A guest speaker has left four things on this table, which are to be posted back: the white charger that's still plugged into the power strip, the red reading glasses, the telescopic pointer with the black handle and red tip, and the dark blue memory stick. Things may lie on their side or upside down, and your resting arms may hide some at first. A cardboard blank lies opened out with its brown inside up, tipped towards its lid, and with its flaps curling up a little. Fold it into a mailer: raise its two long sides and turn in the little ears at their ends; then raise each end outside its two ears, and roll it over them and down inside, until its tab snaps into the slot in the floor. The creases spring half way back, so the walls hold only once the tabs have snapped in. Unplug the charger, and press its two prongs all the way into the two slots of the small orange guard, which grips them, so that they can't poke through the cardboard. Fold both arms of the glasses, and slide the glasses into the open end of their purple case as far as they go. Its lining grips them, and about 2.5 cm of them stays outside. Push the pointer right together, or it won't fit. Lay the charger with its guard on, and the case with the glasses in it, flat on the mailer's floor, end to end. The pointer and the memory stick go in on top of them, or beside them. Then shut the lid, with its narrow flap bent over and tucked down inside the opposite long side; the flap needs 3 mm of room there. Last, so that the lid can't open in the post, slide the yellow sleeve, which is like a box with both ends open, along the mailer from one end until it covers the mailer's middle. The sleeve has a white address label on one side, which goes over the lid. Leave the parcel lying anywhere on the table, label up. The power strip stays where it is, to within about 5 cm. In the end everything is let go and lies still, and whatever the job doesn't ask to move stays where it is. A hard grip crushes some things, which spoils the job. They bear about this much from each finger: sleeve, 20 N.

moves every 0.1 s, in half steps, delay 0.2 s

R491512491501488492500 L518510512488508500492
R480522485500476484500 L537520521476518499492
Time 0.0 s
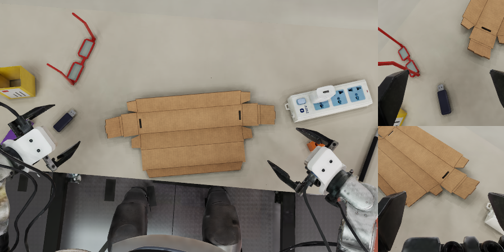C579 R547691278434542562564490576082e566677205 L443685286553558561552535422082e420673216

R473532477499468478500 L548530526465522497488
R473532477501466476500 L550538524461522495491
R474534475501466476500 L550540524461522495488
R475532477501466476500 L549540522461524497492
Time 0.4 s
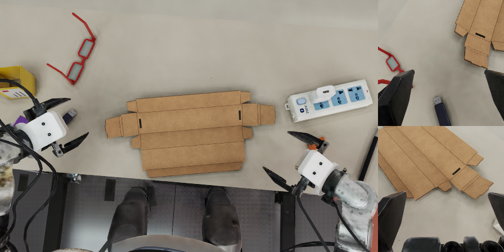C579 R544694275430548553553485584082e567676206 L450687291559564549542526413069e418670225

R474534475501464476500 L547542522459524497488
R472534475501464476500 L545542520460524499491
R475532477499468476500 L539542519462520501488
R479526481499472480500 L532538516468518502491
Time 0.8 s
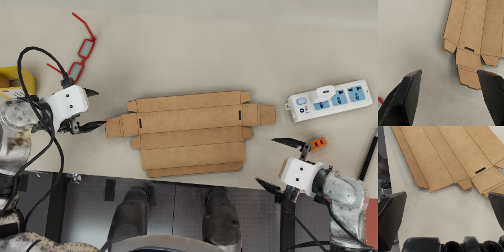C579 R539700271428558538532478592082e567676207 L460692296567570525528506404054e421667240

R481522482500476484500e511484509 L524530513474514503495
R488514489501484490500e511484507 L511518509484510504500e518484532
R493506495499492496500 L509510509488508504492e514480526
R496500499 L513506508490508499492
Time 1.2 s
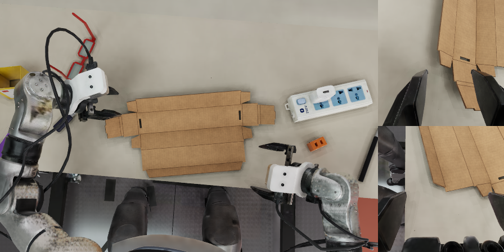C579 R536705267430566527514476596082e568675209 L466697299569573504518489402043e428667252

L518504512492508497500
L515502510492508497500
L512500511494506501500
L512500511494506501500
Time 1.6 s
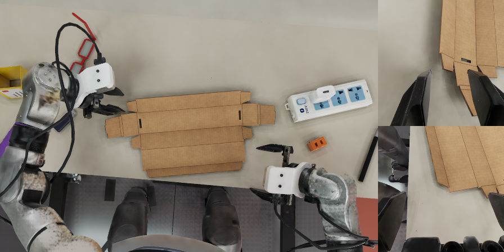C579 R535705267430567525511476596082e569674209 L468700300569572496513482403036e431665256

L514500512494506501500e522480525
L510496511e515478518
Re506490501 L505494505
Re506490501 L503494504
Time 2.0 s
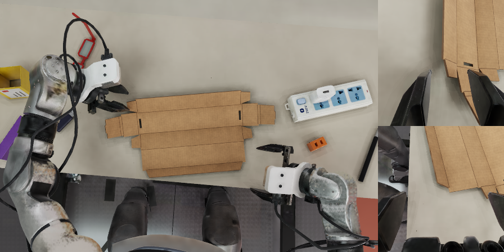C579 R535705267430567525512476596082e569674209 L470701301568573490510477403036e435665260

L503490506
L503488508
L505488507
L503490506
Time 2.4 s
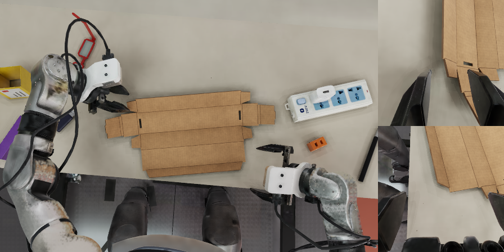C579 R535705267430567525511476596082e569673209 L470702301567573489510476403036e435663261

L501494504
L500496502
hold
hold
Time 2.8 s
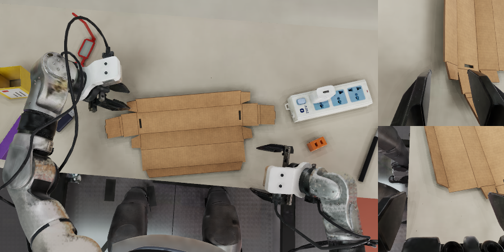C579 R535705267430567525512476596082e569673209 L470700302568573490510477403036e435663261

hold
L516512498
L532526496
L542536494
L543540492498502500500
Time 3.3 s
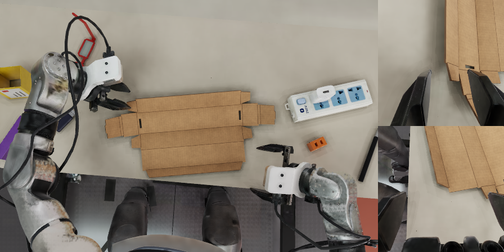C579 R535705267430567525512476596082e569673209 L472701302568573490510478403036e436663261

L527528494
L512516496
L500510498
L500508498
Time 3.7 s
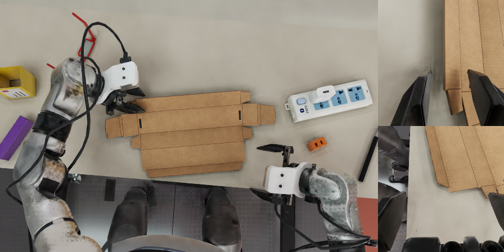C579 R535705267430567525512476596082e569673209 L478706301568572489509478403036e438666262

L500508498500500500480
L500508498500500500480
L500504498500500500489
hold
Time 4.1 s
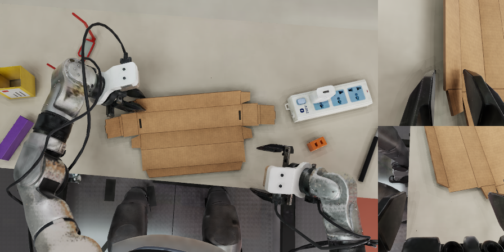C579 R535705267430567525512476596082e569673209 L478707301568572489509477403022e438666262

hold
hold
hold
L501496496500500500491
L501494490500500500491
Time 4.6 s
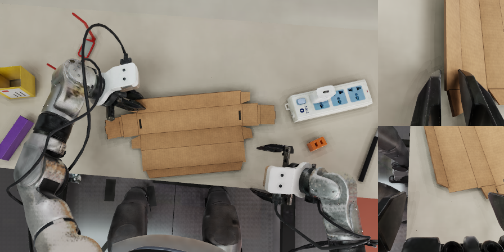C579 R535705267430567525512476596082e569673209 L478707301568572489509477403016e438667261

L502494486500500500488
L502492484500500500492
L503494490e485488496
L503494494e492488499
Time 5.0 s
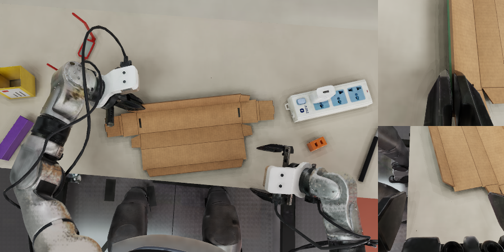C579 R535705267430567525512476596082e569673209 L478706300568573489509477403003e436667260

L504498487500506498500
L506498481500512498498
L503500475502516500498
L501502474504518499498
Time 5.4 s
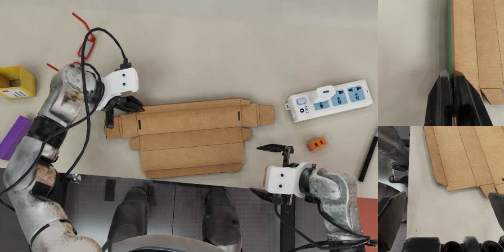C579 R535705267430567525512476596082e569673209 L478706298568573489508478403002e434665259

L501504474506518499498
L501508474508518499498
L501510476510518501498
L501512478510516501498
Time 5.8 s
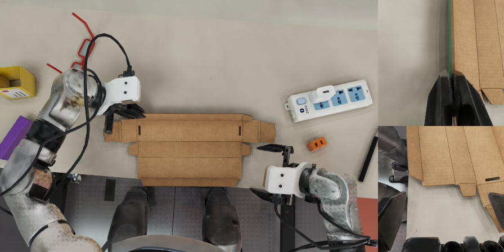C579 R535705267430567525512476596082e569673209 L478706294567573485498481402002e433666258

L500510484508512501498
L499512490510506499498e489494491
L497514496512502498498e487494490
L499518496514500498498
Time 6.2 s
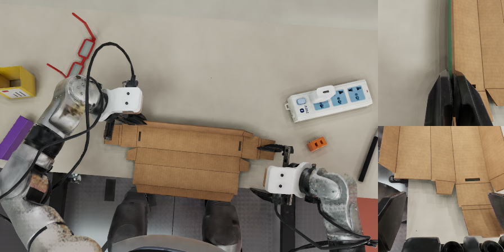C579 R535705267430567525512476596082e569673209 L479707291566573483489487401002e431666256

L501518494516500498498
L501512496512502498498
L502506498506502499498
L500504498
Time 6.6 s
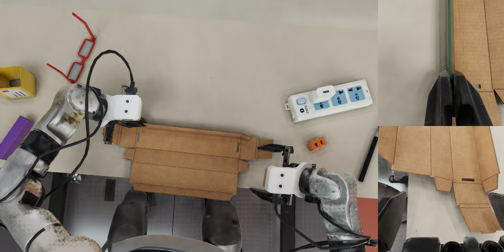C579 R535705267430567525512476596082e569673209 L478710290566574490489496401002e429666254

L500504498
hold
L498504498
L498504498
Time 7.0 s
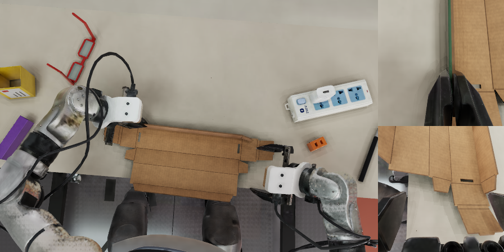C579 R535705267430567525512476596082e569673209 L479710290567574490488498401002e429666254

hold
hold
hold
hold
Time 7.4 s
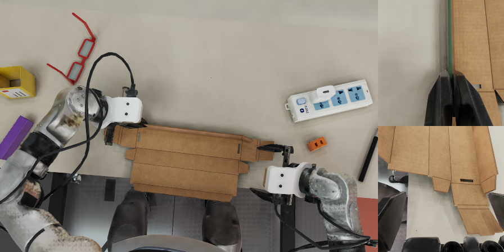C579 R535705267430567525512476596082e569673209 L479710290567574491488498401002e428666254

R482518500
R466536499
R460536499
R464526501
R470512502
R472506504
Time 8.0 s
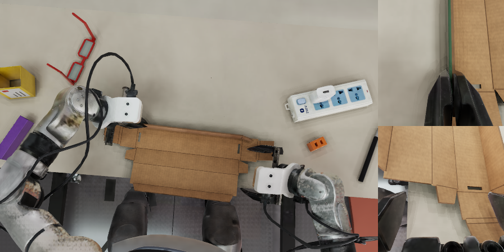C579 R530709267430566525512476596082e568675210 L479710290567574491488498401002e428666254

R476500503
R480494503
R485480506
R485464512
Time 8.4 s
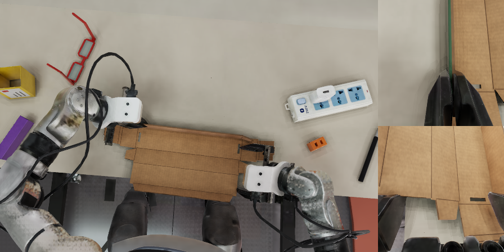C579 R527710268431567525512477596082e567677211 L479710290567574491488498401002e428666254

R489466524
R492474533
R496488549
R499498555
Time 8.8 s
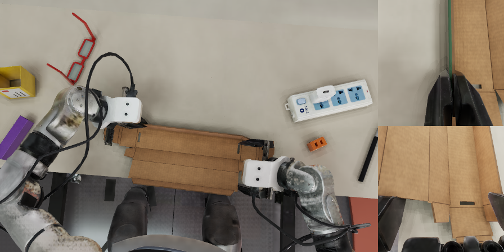C579 R526706271431568525511476596082e568676214 L479710290567574491488498401002e428666254

R498502543
R497512525486502500500
R496518515471502496500
R498522514461502495495
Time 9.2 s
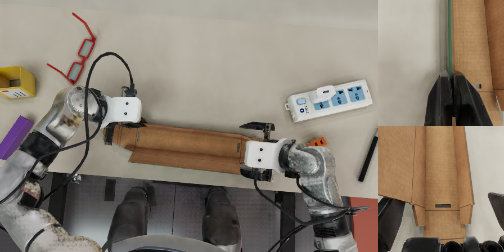C579 R526705278430567524511477597082e566676222 L479710290567574491489498401002e428666254

R497526510457502496495
R501520506469502498500
R498518498484502498489
R495516495496502499490e506492499
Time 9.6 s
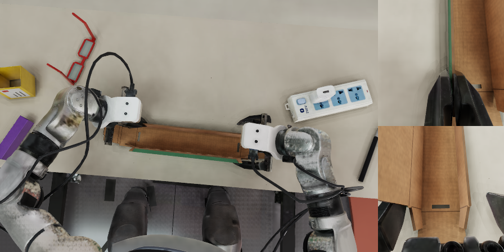C579 R526708281432572510511497599078e564675230 L479710290567574491489498401002e428666254

R491512495500500500494e508492499
R489510493502498502490
R485508496502498502490
R490508497504500501495
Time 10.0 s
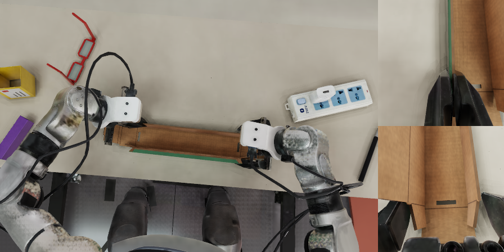C579 R526712279433574507513503599066e565675231 L479710290567574491489498401002e428666254

R492504499
R492500501
R492498501
R492498501
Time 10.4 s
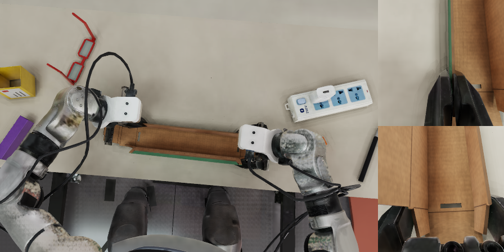C579 R526713279432573507513502599059e565675230 L479710290567574491489498401002e428666254

R494496501
R494496501
R494498501
R496498503
hold
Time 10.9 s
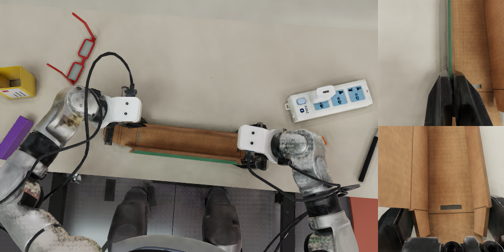C579 R525713279432573507513502599059e564675230 L479710290567574491489498401002e428666254

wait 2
R498504502
R497510504500498500500
R499510504
R503508504
R504504503
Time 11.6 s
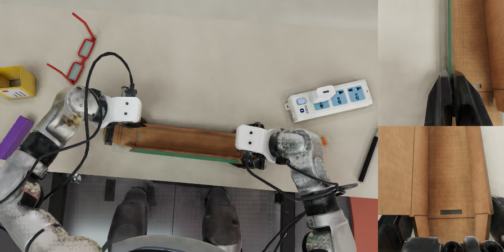C579 R524714279431572507511502599059e564676230 L479710290567574491489498401002e428666254

R504502503500502498484
R504502501500502498484
R504502499500500498491
R504502499498500498493
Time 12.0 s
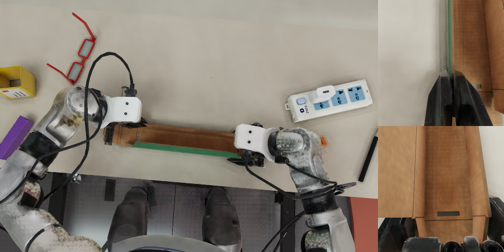C579 R524714280431572507512501599052e563676231 L479710290567574491489498401002e428666254

R504502499498500498493
R504502497498500498493
R504502497
R504502497
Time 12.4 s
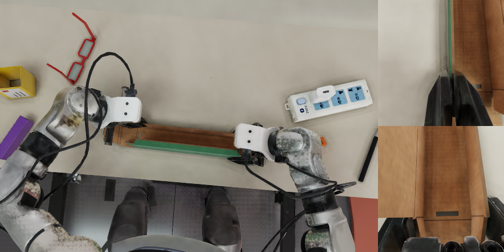C579 R524714280432573507511501599051e563676231 L479710290567574491489498401002e428666254

R504502497
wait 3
L502502500500500500514
L500502500500500500512
L500496502502500498508
L503488508
L503488508
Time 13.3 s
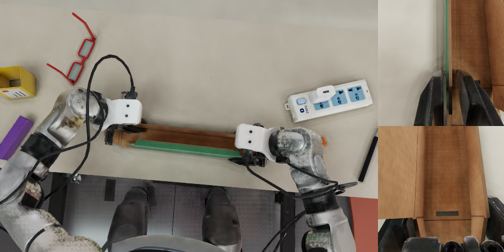C579 R524714279432573506511502599051e564676231 L478712289566575490489496401013e428667253

L503490506
L485464506
L466440505
L466420499485502506505
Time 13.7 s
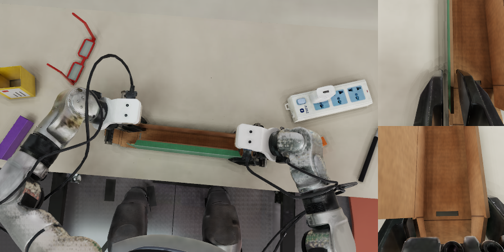C579 R524714279432573506511502599051e564676231 L478711289566574490489497401013e428666253

L477414491469504510505
L488414483457502514509
L484424474452500519507
L495452466460498515507
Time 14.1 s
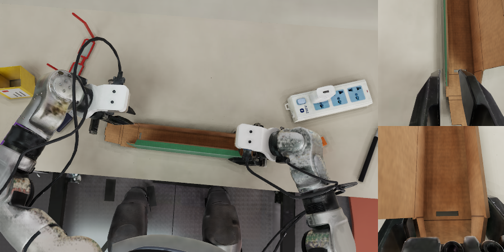C579 R524714279432573506511502599051e564676231 L473696291563576484487490401019e427658255

L503482465469498512500
L508500469479498509500
L509498475485500506500
L507496479488500504500e500476502
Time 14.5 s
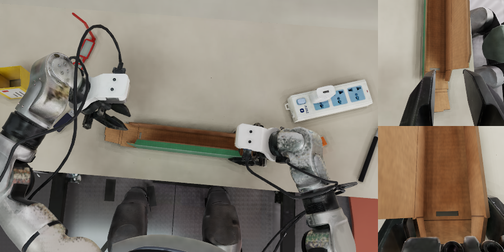C579 R524714279432573507511502599051e564676231 L473687286557576468489469406027e429652258

L508496481488502504500e502474502
L508500481488502504500
L508506481489500506500
L506502487492500503500
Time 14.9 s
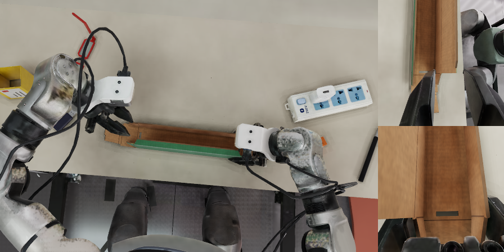C579 R524714279432573507511502599051e564676231 L474685283555575463489463408027e429649259

L505500493
Le502490502
Le502490502
hold
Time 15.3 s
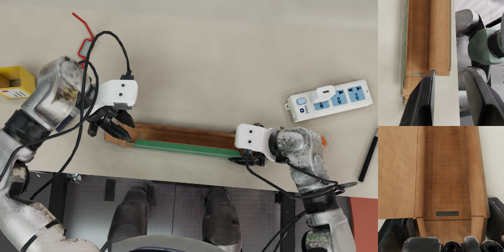C579 R524714279432573507511502599051e564676231 L475686281554574461490459409027e430648259

L498506498
hold
hold
hold
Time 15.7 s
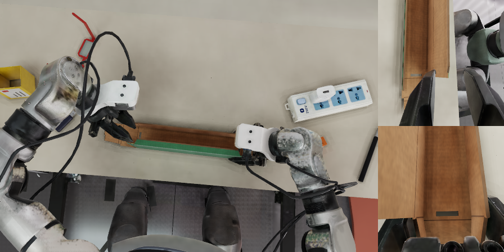C579 R524714279432573507511502599051e564676231 L475686281554574460489459409027e430647259

hold
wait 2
L511514492496500501500
L522526485492500501500
L529534478488500500500
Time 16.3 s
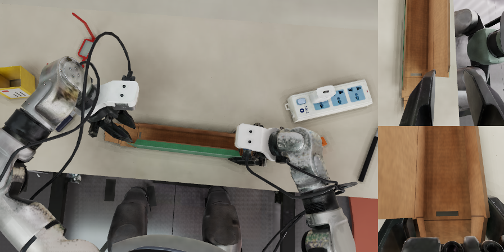C579 R524714279432573507511502599051e564676231 L475686281554574460489459409027e430647259

L531536476490500499500
L520524483494500499500
L511510490
L504500497e504492503
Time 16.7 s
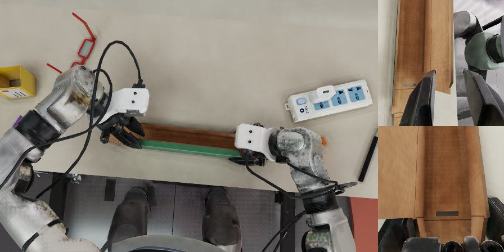C579 R524714279432573507511502599051e564676231 L480692278554572456490454412027e431650260

L504500497e504490503
hold
L500500500500500500472
L500498500500502500472
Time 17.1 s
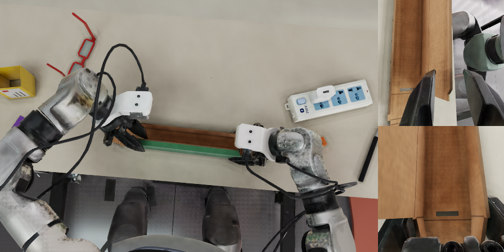C579 R524714279432573507511502599051e564676231 L480693277554571455489453412027e431650261

L500498500500500500486
hold
hold
hold
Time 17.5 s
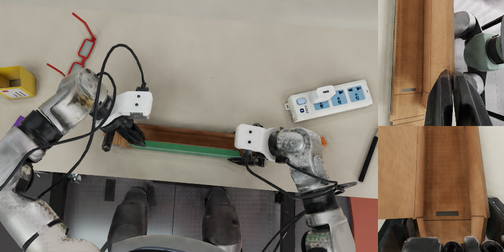C579 R524714279432573506511502599051e564676231 L480693277554572456490453412002e431650261

L501500492496502501498
L500502482492502501498
L499506476488500502498
L498510470486502502498
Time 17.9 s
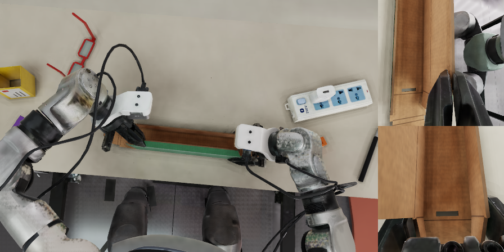C579 R524714279432573506511502599051e564676231 L480693277554571455490453412002e431649260

L498514470484502502498
L498516472486502502498
L499516474486502502498
L499518474486504502498
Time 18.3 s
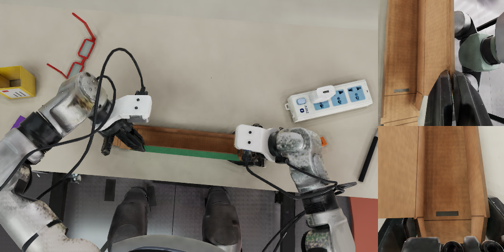C579 R524714279431573506510502599051e564676231 L480693274554570453491449414002e431650260

L499520474486504502498
L499524474484504502498
L499522478486502502498
L500518482490502503498e504500503
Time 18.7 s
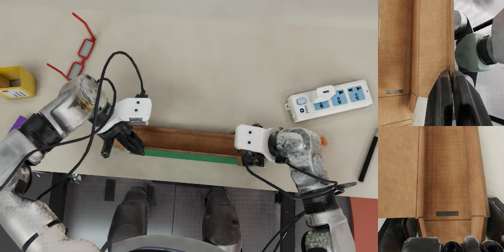C579 R524714279432573506510502599051e564676231 L480694272554568450490446417002e431650260

L500516484492502503498e502496502
L500514486494502503498
L500514486494502501498
L500512488
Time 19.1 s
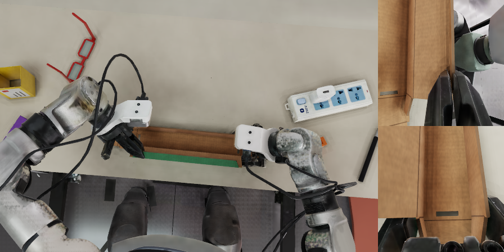C579 R524714279432573506510502599051e564676231 L480695271554566448490443418002e431650260

L500512488
L500512488
L501512490
L500512488
L499512490
L500512488
L500512488
L500512488
L501510490
